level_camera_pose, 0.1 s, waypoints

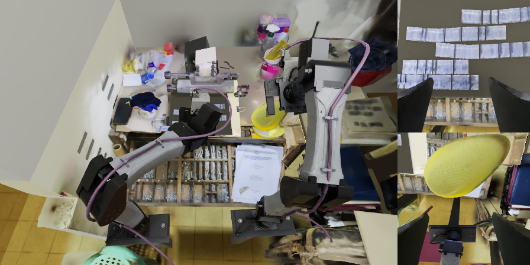R 254 550 405, -3 88 47, 100 -1 7, 87. L -16 691 451, -3 56 83, 100 6 0, 78. Camera 745, -1 86 51, 100 1 0
R564637351497588547600499507087 L496673363497556583600506500078

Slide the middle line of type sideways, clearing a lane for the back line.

L517675374497555583600505500078
